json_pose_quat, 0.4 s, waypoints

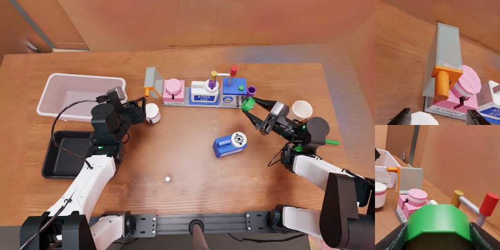R 347 -163 212, 61 79 2, 76 -60 26, 45. L 400 206 167, 87 -28 -41, -3 -86 51, 42. Camera 68 36 801, 35 0 -94, -3 -100 -1
{"right": {"position": [0.347, -0.163, 0.212], "rotation": [0.227, -0.581, -0.388, -0.678], "gripper": 0.045}, "left": {"position": [0.400, 0.206, 0.167], "rotation": [0.236, 0.833, 0.117, 0.487], "gripper": 0.042}}

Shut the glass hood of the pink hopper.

{"right": {"position": [0.348, -0.163, 0.210], "rotation": [0.229, -0.585, -0.386, -0.676], "gripper": 0.000}, "left": {"position": [0.406, 0.197, 0.154], "rotation": [0.252, 0.840, 0.106, 0.469]}}
